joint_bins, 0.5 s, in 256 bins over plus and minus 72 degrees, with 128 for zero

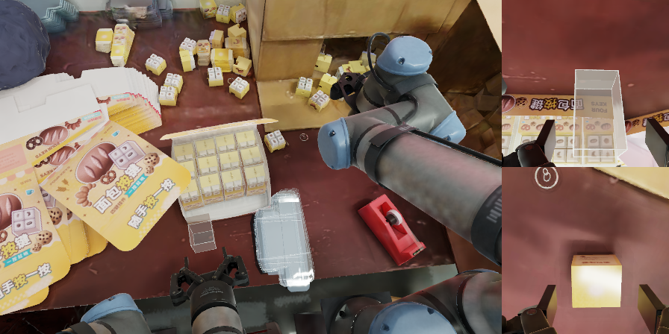R joints -77 -91 -130 -49 90 -11, 423 -309 68, 0 0 -100, 40 -92 0, 67. L joints -150 -83 -162 -4 132 118, 182 53 81, 71 12 -69, -17 99 0, 73. Camera 72 3 747, 42 -9 -90, -10 -99 5

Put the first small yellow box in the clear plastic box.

128 122 125 137 128 128 193 144 87 124 185 119 150 210
